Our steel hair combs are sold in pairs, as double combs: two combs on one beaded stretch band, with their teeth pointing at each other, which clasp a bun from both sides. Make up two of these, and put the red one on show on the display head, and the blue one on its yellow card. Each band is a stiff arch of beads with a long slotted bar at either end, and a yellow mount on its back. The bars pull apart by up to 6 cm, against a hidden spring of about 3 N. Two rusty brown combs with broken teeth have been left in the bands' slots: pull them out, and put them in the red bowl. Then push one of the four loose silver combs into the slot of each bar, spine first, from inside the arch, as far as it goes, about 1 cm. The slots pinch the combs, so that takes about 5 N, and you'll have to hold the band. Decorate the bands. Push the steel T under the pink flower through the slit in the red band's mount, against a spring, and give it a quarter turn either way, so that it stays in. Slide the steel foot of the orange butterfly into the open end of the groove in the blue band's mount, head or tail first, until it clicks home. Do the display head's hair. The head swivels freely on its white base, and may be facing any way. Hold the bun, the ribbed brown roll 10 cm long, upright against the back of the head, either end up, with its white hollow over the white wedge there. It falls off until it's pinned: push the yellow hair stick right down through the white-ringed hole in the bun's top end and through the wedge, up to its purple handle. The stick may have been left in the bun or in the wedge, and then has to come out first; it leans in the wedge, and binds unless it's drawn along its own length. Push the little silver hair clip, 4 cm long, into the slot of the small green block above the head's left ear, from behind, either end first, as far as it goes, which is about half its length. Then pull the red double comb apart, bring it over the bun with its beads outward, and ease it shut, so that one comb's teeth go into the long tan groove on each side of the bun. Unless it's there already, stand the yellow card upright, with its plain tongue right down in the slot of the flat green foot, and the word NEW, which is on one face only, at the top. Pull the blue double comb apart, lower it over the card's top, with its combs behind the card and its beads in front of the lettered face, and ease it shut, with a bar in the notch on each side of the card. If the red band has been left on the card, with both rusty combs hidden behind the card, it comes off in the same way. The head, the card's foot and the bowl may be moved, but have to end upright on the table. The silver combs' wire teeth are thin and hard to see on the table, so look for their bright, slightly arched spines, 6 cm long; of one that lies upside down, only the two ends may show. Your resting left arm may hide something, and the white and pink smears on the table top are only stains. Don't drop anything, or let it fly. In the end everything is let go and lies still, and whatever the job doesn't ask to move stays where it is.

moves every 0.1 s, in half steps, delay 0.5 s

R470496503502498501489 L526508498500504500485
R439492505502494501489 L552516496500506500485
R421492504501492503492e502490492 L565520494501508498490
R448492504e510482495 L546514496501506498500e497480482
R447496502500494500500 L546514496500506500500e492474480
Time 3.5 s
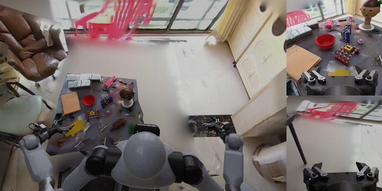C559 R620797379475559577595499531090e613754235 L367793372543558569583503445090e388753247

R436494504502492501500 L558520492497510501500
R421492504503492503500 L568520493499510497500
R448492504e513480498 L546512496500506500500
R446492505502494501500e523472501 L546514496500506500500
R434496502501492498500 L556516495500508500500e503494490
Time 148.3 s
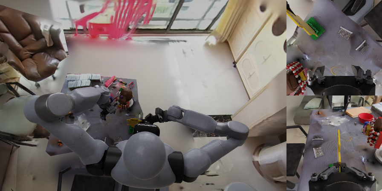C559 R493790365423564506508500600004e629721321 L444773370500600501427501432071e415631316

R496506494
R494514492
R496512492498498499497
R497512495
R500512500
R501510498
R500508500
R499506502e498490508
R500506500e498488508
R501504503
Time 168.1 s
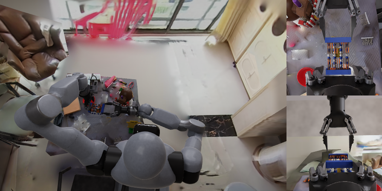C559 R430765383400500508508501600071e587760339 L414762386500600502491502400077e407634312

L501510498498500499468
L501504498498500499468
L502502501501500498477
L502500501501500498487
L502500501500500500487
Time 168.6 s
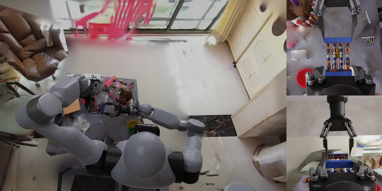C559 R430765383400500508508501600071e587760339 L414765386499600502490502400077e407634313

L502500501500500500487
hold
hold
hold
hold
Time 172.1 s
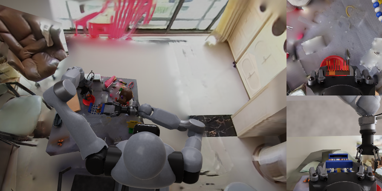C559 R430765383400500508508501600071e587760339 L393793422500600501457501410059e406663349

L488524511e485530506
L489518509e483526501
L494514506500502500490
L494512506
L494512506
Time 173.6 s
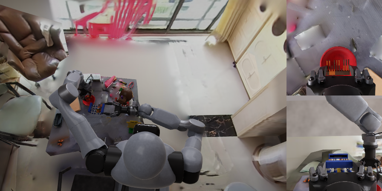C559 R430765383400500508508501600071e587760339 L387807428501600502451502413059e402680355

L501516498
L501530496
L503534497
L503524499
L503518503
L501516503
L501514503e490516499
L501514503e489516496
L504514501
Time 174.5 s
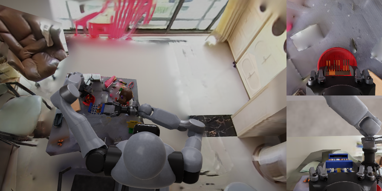C559 R430765383400500508508501600071e587760339 L387813427500600501451501413059e402683356

L502514501
L499508502
L500502500500502500514
L501500503500502500508
L501500503500500500505
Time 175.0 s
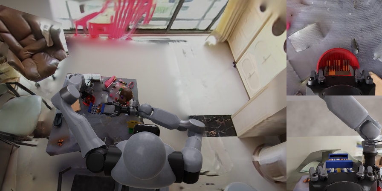C559 R430765383400500508508501600071e587760339 L388817428500600501451501413059e401686357

hold
hold
hold
hold
hold
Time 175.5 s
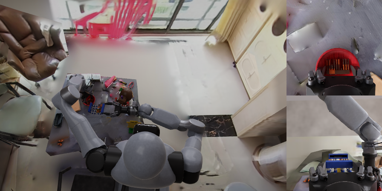C559 R430765383400500508508501600071e587760339 L387818428500600501450501413067e401686357

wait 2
L502460501
L500422500
L500420487503504499500
L502440463503506499500
L502478437501508498500
L504500430501510498500
L503514419498510499500
L505508445
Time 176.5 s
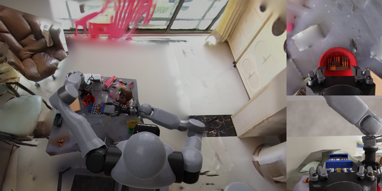C559 R430765383400500508508501600071e587760339 L387806427500600501449501414067e399680353

L505508447501506498500
L502508437503508499500
L503514421499508497500
L507508447499506497500
L506506449501508498500
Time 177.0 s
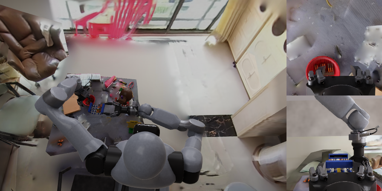C559 R430765383400500508508501600071e587760339 L387805412500600501444501417067e391670342

L504508438502510501500
L507514422499510497500
L509508448499506497500
L512506451501506498500
L515508442501512498500
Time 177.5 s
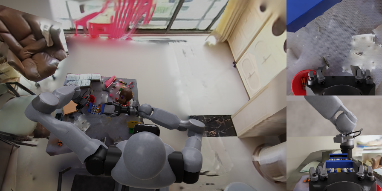C559 R430765383400500508508501600071e587760339 L387807398500600503438502422067e386667332

L519512430499512497500
L526508433500512500500
L534508433500512500500
L534506442499512497500
L538504447499514497506
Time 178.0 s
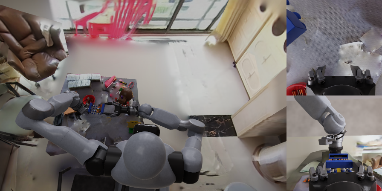C559 R430765383400500508508501600071e587760339 L388809383501600503431502427067e382665323

L547504448500514500506
L545504454498512499500
L552502458499514497500
L559500462501516498500
L559502462499514497500
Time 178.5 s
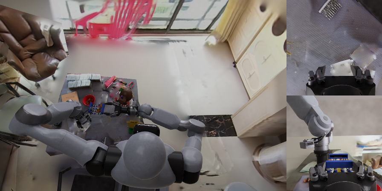C559 R430765383400500508508501600071e587760339 L394811369501600503424502435068e380662317

L561500469498514499500
L566498471499516502500
L574498472500516500500
L576498474499516497500
L575498478498516499500
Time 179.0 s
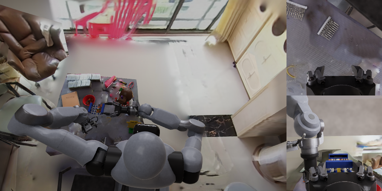C559 R430765383400500508508501600071e587760339 L407812358502600502417503444072e382659317

L576498481498516499500
L554498482499512497500
L552498483498512499500
L563498483498514499500e529502547
L573498482499516497500
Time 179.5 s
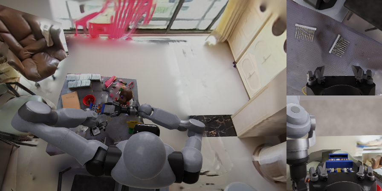C559 R430765383400500508508501600071e587760339 L423811353500600502411501455072e384660322

L551498485498512499500
L543498485498508499500
L542498488500508500500
L538498487500508500500
L531500489498508499500
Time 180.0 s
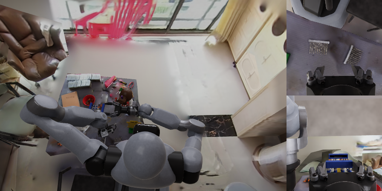C559 R430765383400500508508501600071e587760339 L439811350501600501406501466072e388661331

L524500491498506499500
L519498494
L517498493500504500500
L517500493
L515500492
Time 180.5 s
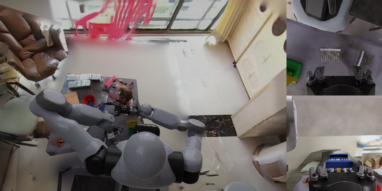C559 R430765383400500508508501600071e587760339 L448810347501600501404501472072e394662339

L515500494498504499500
L512500496
L505500497
hold
hold
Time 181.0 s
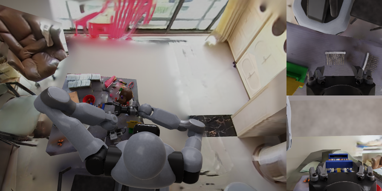C559 R430765383400500508508501600071e587760339 L452810346501600501403501474072e397663342

hold
L500522500
L500538500
L501540498
L501534498
L500524500
L500520500
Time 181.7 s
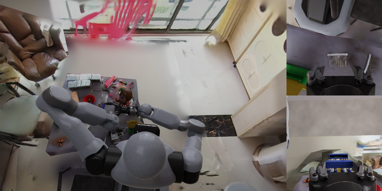C559 R430765383400500508508501600071e587760339 L453812346501600500403501476072e398664344

L501518503
L502516501
L503514503
L501512503
L501512503
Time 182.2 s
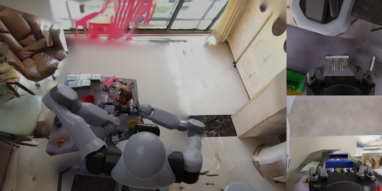C559 R430765383400500508508501600071e587760339 L453819345501600500403501475072e400670350

L502512501
L502506501502500501476
L502502501502500501476
L503500499501500498483
L503500499499500497488
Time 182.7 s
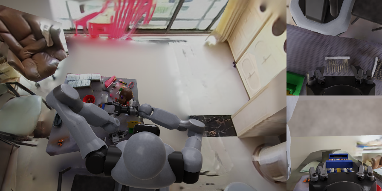C559 R430765383400500508508501600071e587760339 L453823346501600500403500475072e401673352

L503500499498500499488e506494502
L501500503500500500488e510494503
hold
hold
hold
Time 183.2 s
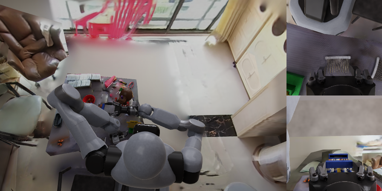C559 R430765383400500508508501600071e587760339 L453824345501600500403501475061e402674353

hold
L497462503502502501490
L495426503501504498490
L489418501501516496490
L478424503501526496490e479420417
L469430505501534496490
L465434510502536494490
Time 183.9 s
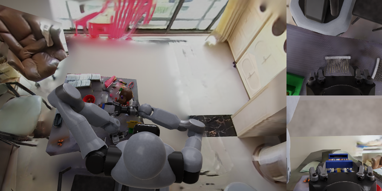C559 R430765383400500508508501600071e587760339 L453821346500600500403500476061e402670350

L462436507502534494490
L464434507502534492490
L466434508502534492490
L463436509502534494490e494464401
L463436511502534494490e504466411
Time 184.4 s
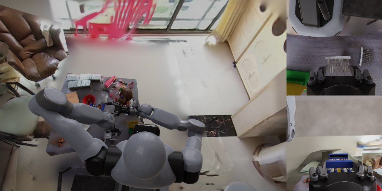C559 R430765383400500508508501600071e587760339 L447802346505600499400505501061e396653330

L458434512504534495490
L461438515504534495490
L467440518504534495490e513480441
L469446524504534495490e527472463
L465450524505534497490
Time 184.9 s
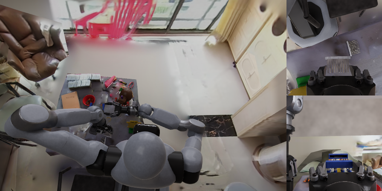C559 R430765383400500508508501600071e587760339 L438786347511599497407511535061e391644305

L470454528506534496490
L475458532506534496490e540468500
L475464538505536497490e557456519
L469470536504536499490
L477476543507534498490
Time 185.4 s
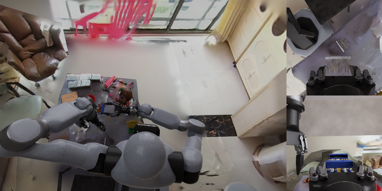C559 R430765383400500508508501600071e587760339 L430771350514599495425514565061e393639291

L482478549507534498490e506498525
L487482553508536496490e504500533
L484486556509536499490
L488490557508536496490
L490490558508536496490
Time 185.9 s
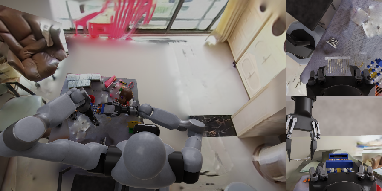C559 R430765383400500508508501600071e587760339 L424762359516599495451512587061e398635292

L489492560509534497490
L490492556509532499490
L494496536504520499490
L495504528503516499490
L494512525503516497490
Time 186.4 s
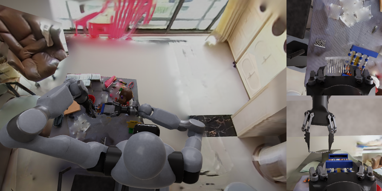C559 R430765383400500508508501600071e587760339 L420758373517598496484507598061e397637299

L494512523503512497490
L496512513503508499490e501504515
L496514507e504500512
L495516503
L495516503
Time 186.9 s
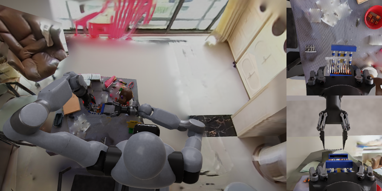C559 R430765383400500508508501600071e587760339 L418758383518598498505502600061e395640306

L497516503500502500490
L497516503
L499512502
L499506502
hold
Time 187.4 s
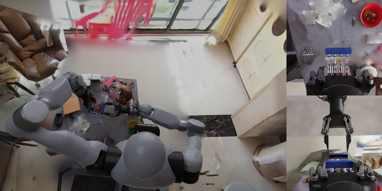C559 R430765383400500508508501600071e587760339 L417761385519598498509500600061e394642309

hold
hold
L502506501501502511490
L502508501503500522490
L503510497502500526490
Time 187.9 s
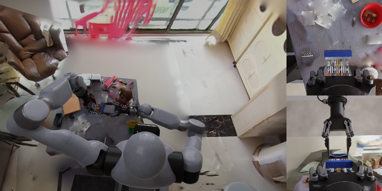C559 R430765383400500508508501600071e587760339 L417763385519598498509501600061e396641311

L502510494502502526490
L502508494501502515490
L500504494
L492502498
L488502498
L483500501
L479498501
